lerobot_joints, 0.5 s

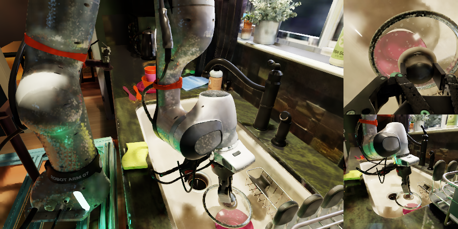R joints 15 22 -30 -155 -29 189 49, 418 -102 -75, 18 -16 -97, 54 84 -4, 43. Camera 163 -428 454, 19 83 -52, 97 -23 0
{"j1.pos": 14.7, "j2.pos": 22.5, "j3.pos": -29.9, "j4.pos": -155.2, "j5.pos": -29.5, "j6.pos": 189.1, "j7.pos": 49.1, "grip.pos": 48}

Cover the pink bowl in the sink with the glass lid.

{"j1.pos": 12.4, "j2.pos": 26.2, "j3.pos": -30.9, "j4.pos": -153.3, "j5.pos": -30.1, "j6.pos": 193.3, "j7.pos": 47.9, "grip.pos": 3}
